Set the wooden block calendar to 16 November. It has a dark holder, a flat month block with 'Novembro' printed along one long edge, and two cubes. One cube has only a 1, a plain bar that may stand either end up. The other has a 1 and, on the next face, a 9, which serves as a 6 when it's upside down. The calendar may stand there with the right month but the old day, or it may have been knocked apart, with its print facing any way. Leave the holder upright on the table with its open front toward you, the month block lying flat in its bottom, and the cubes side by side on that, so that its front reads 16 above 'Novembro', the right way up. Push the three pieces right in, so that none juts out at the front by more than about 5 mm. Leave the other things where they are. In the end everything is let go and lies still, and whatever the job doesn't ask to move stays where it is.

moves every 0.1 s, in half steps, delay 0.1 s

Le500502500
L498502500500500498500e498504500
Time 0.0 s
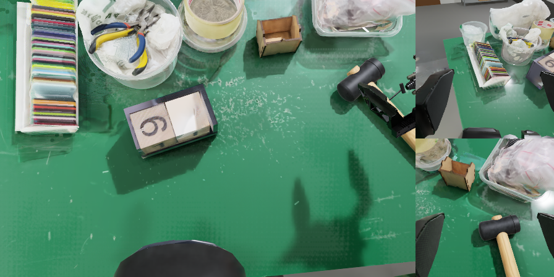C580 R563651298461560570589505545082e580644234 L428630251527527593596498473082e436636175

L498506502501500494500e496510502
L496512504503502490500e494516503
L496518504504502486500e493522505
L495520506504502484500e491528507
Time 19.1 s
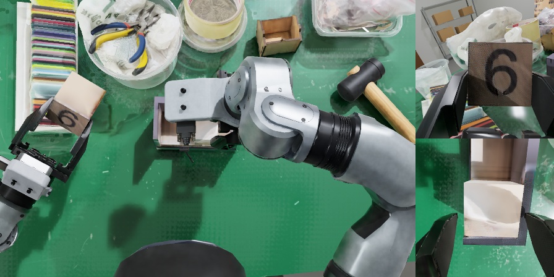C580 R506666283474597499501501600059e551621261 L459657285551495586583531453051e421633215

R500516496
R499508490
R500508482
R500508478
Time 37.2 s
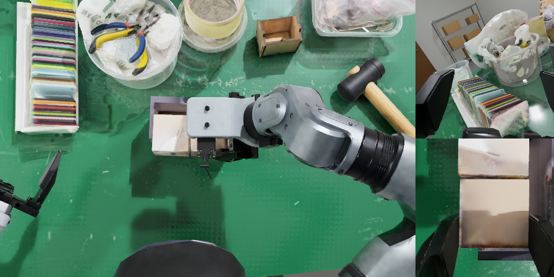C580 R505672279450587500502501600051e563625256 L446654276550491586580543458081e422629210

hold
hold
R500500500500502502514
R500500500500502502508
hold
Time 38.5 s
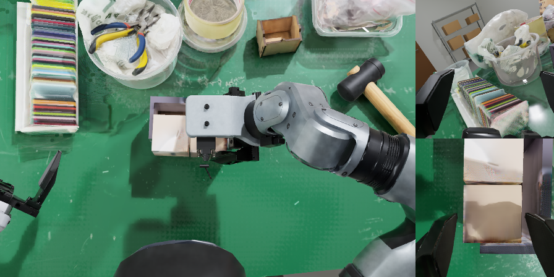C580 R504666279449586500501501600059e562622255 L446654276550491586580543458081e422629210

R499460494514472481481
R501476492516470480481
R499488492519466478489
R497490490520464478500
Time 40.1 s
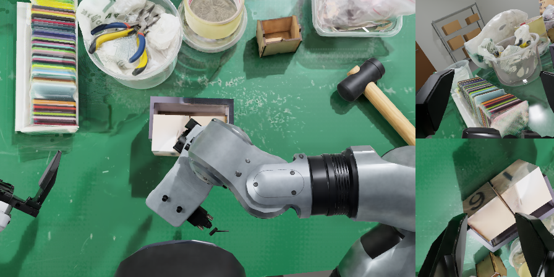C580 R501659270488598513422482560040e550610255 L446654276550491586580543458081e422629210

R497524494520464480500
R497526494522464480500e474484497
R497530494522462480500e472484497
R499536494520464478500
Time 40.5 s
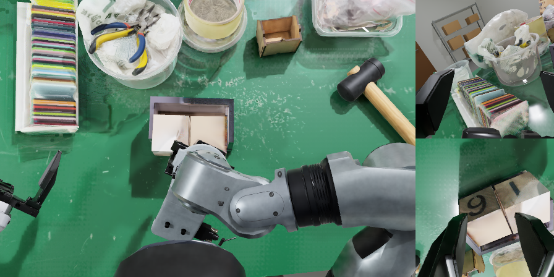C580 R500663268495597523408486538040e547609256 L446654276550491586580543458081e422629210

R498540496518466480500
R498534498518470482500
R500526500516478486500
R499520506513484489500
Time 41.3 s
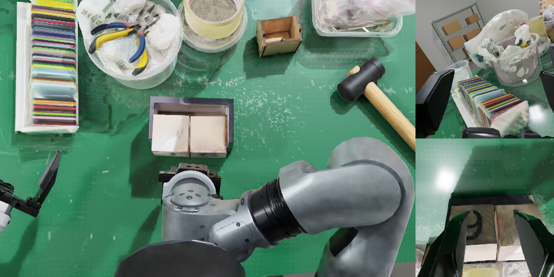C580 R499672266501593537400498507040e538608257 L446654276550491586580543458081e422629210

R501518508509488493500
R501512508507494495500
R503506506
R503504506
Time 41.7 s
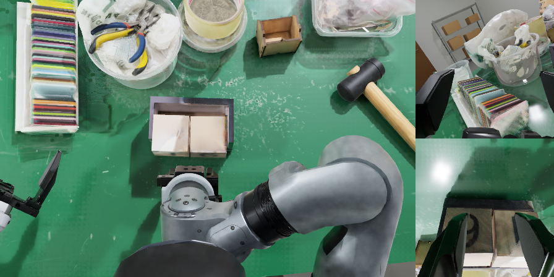C580 R498674267501592540400501501040e535608257 L446654276550491586580543458081e422629210

R503502506
R503502506
R503502506
R504502504
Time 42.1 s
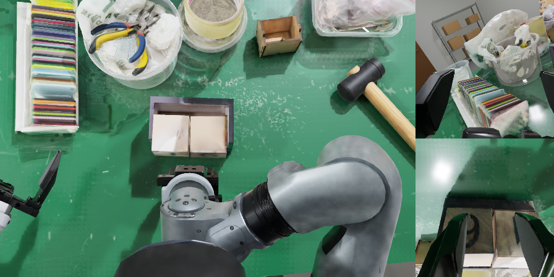C580 R499674267502592540400501501040e535608257 L446654276550491586580543458081e422629210

R502500504
hold
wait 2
R498500514
R495500526
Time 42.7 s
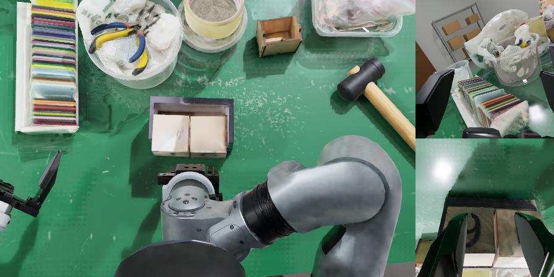C580 R499675268502591541400502501040e535608258 L446654276550491586580543458081e422629210

R497500530
R497500526
R499500524
R499502524
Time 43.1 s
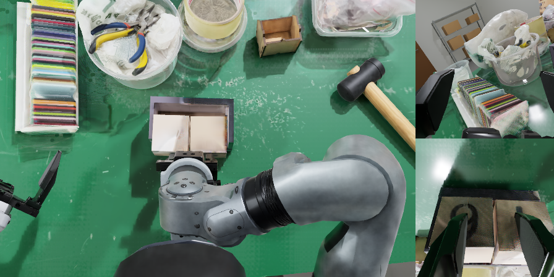C580 R498674272502591541400502501040e537609258 L446654276550491586580543458081e422629210

R501500524
R499500524
R500498516
R499500508
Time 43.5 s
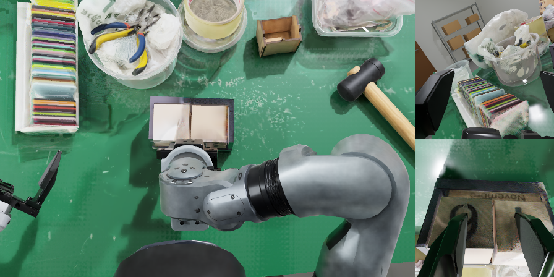C580 R498675276502591541400502501040e538609258 L446654276550491586580543458081e422629210

R500500486
R499500470
R509484451498500502540
R522468444498500502540
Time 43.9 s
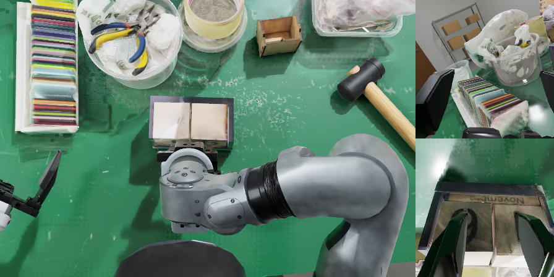C580 R498675274502591541400501501047e538609258 L446654276550491586580543458081e422629210

R533458441498500500528
R535460437498500498508
R523476456
R513492475
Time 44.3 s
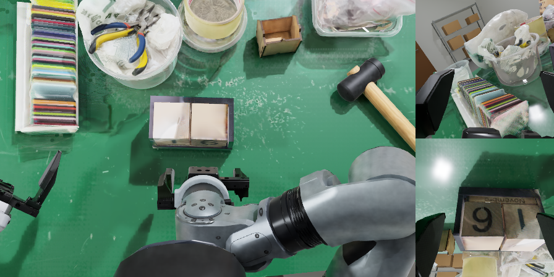C580 R503668265501591541400501501080e542605254 L446654276550491586580543458081e422629210

R505500492
R502500496
hold
hold
hold
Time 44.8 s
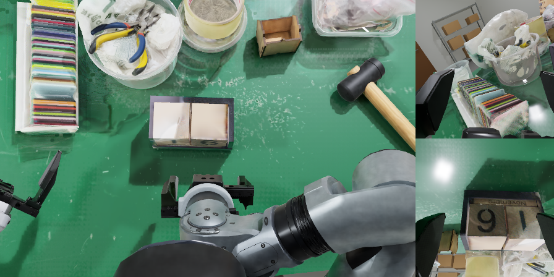C580 R504667263502591541400501501080e543604253 L446654276550491586580543458081e422629210

hold
hold
hold
hold
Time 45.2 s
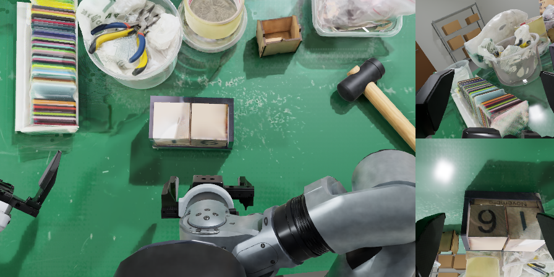C580 R504667263502591541400501501080e543604253 L446654276550491586580543458081e422629210

hold
hold
hold
hold
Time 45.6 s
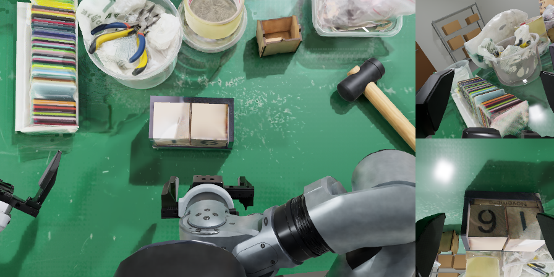C580 R504667263502591541400501501080e543604253 L446654276550491586580543458081e422629210

hold
hold
hold
hold
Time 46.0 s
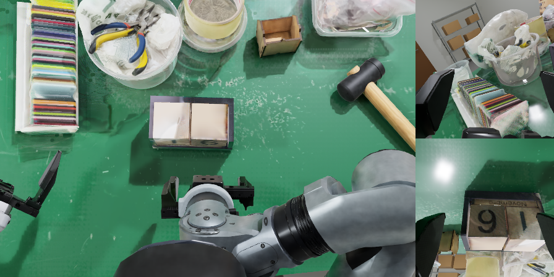C580 R504667263502591541400501501080e543604253 L446654276550491586580543458081e422629210

done
